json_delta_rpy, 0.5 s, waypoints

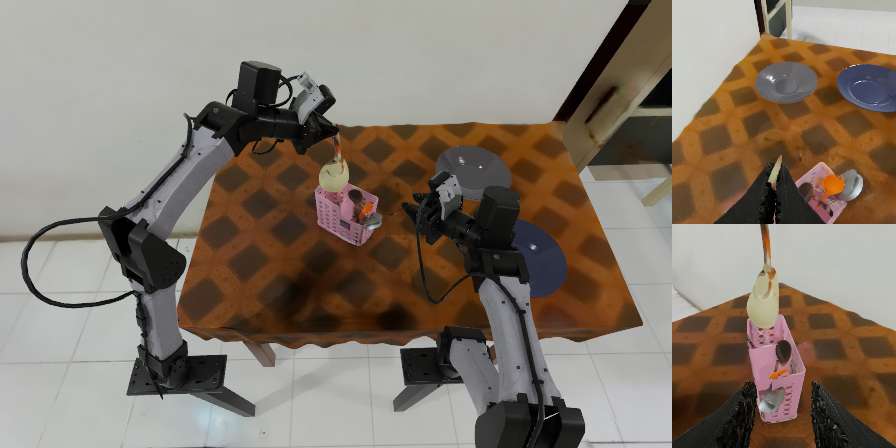R 277 -223 275, 73 63 -27, 66 -75 2, 34. L 409 -59 361, 32 -84 -44, -94 -33 -6, 4. Camera -167 -47 870, 55 -2 -83, -3 -100 0

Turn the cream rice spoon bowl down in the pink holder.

{"right": {"position": {"x": -5.6, "y": 6.1, "z": -1.2}, "rotation": {"roll": 1.2, "pitch": 0.4, "yaw": 2.5}, "grip": 0.37}, "left": {"position": {"x": 6.2, "y": -1.3, "z": 16.6}, "rotation": {"roll": -2.5, "pitch": -2.3, "yaw": 1.5}, "grip": 0.00}}
